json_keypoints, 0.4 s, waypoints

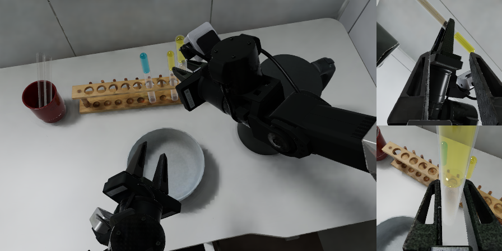R 440 -9 270, 77 47 -44, 52 -85 1, 16. L 279 61 276, 94 -22 -25, 33 64 69, 35. Camera 88 33 756, 43 -7 -90, -15 -99 0
{"right": {"points": [347.4, -64.4, 323.0, 430.2, 7.0, 270.2, 449.2, -24.1, 270.7]}, "left": {"points": [165.6, 88.0, 305.5, 287.9, 78.9, 295.0, 269.7, 43.6, 256.9]}}

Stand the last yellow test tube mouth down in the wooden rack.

{"right": {"points": [405.6, -53.2, 292.8, 513.7, -37.1, 242.0, 514.8, -59.0, 242.2]}, "left": {"points": [165.5, 88.4, 306.4, 288.0, 79.6, 296.5, 269.4, 43.5, 257.7]}}
